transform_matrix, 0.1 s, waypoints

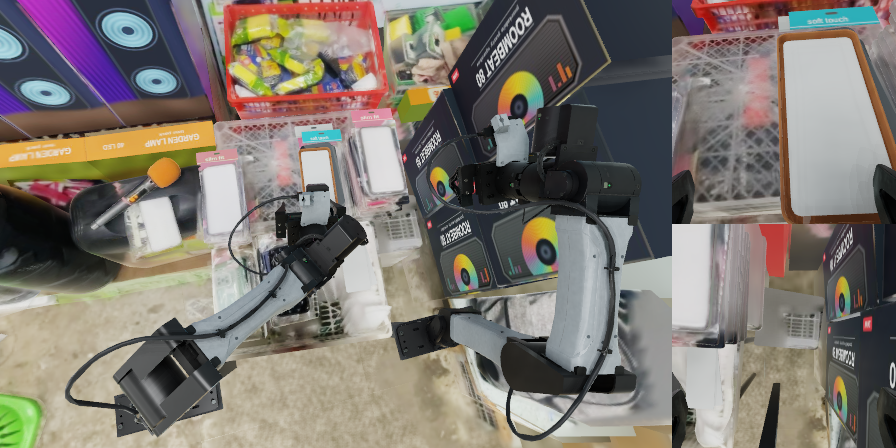R 273 -355 302, 43 1 -90, 1 -100 0, 98. L 336 -55 127, 83 -5 -56, -10 -99 -5, 98. Camera 97 23 879, 24 -17 -96, -23 -97 11
right matrix: 0.902 0.007 0.431 0.273 0.004 -1.000 0.007 -0.355 0.431 -0.004 -0.902 0.302; gripper: 0.098
left matrix: 0.550 -0.098 0.830 0.336 -0.097 -0.994 -0.053 -0.055 0.830 -0.052 -0.556 0.127; gripper: 0.098

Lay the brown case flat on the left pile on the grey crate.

left matrix: 0.524 -0.086 0.847 0.340 -0.059 -0.996 -0.065 -0.072 0.849 -0.015 -0.528 0.135
